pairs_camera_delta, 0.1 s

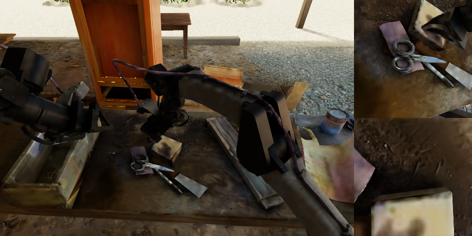R -58 49 706, -28 61 74, 57 -52 64, 90. L -204 31 524, 48 31 82, 87 -25 -41, 90. Camera 558, 0 -78 -62

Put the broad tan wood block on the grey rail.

R: position x=+5 y=+2 z=+0 rotation rx=-0.3 ry=+0.8 rz=-1.4 | L: position x=+0 y=+0 z=+0
